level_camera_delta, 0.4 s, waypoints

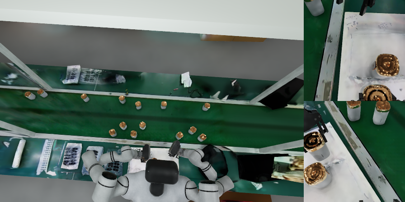R 179 1269 153, -33 92 20, 51 0 86, 58. L -24 1287 108, 34 94 0, 1 0 -100, 49. Camera 1385, 2 91 41, 100 -2 0

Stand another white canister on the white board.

R594506564496549496499 L487502468500505500488
